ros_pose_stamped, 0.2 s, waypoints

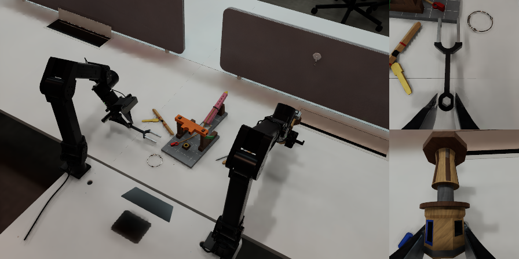R 451 -300 90, 63 0 -77, -2 -100 -2, 43. L 247 251 54, -1 -63 -78, -100 1 0, 22. Camera -491 -472 1125, 58 33 -74, 50 -86 0
right_pose: {position: {x: 0.4515, y: -0.2999, z: 0.0904}, orientation: {x: -0.942, y: 0.014, z: -0.337, w: 0.003}}
right_gripper: {position: 0.0429}
left_pose: {position: {x: 0.2465, y: 0.2510, z: 0.0536}, orientation: {x: 0.664, y: -0.669, z: 0.234, w: 0.238}}
left_gripper: {position: 0.0219}

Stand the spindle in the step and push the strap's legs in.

right_pose: {position: {x: 0.4038, y: -0.3102, z: 0.1252}, orientation: {x: -0.951, y: 0.045, z: -0.305, w: 0.021}}
right_gripper: {position: 0.0000}
left_pose: {position: {x: 0.2201, y: 0.2208, z: 0.0669}, orientation: {x: 0.743, y: -0.573, z: 0.270, w: 0.214}}
left_gripper: {position: 0.0000}
